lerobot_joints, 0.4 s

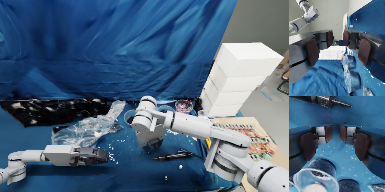R joints 150 -107 11 62 52 -98 54, 451 -70 22, 4 -10 -99, -32 94 -11, 29. L joints -87 -61 113 -57 54 -88 41, 345 178 148, 1 -100 -1, 0 1 -100, 36. Torso joints 362. Base. Camera 58 1 864, 72 -1 -70, 0 -100 2
{"right_j1.pos": 150.2, "right_j2.pos": -106.6, "right_j3.pos": 10.9, "right_j4.pos": 62.2, "right_j5.pos": 51.9, "right_j6.pos": -97.8, "right_j7.pos": 53.8, "right_grip.pos": 29, "left_j1.pos": -86.7, "left_j2.pos": -61.2, "left_j3.pos": 112.7, "left_j4.pos": -56.6, "left_j5.pos": 54.2, "left_j6.pos": -88.2, "left_j7.pos": 41.5, "left_grip.pos": 36, "t1.pos": 361.9, "forward.pos": 0.0, "left.pos": 0.0, "turn_left.pos": 0.0}

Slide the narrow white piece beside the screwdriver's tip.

{"right_j1.pos": 150.0, "right_j2.pos": -106.4, "right_j3.pos": 10.3, "right_j4.pos": 61.8, "right_j5.pos": 51.7, "right_j6.pos": -97.3, "right_j7.pos": 52.9, "right_grip.pos": 29, "left_j1.pos": -86.7, "left_j2.pos": -61.2, "left_j3.pos": 112.7, "left_j4.pos": -56.6, "left_j5.pos": 54.2, "left_j6.pos": -88.2, "left_j7.pos": 41.5, "left_grip.pos": 35, "t1.pos": 361.9, "forward.pos": -0.1, "left.pos": -0.1, "turn_left.pos": 0.0}
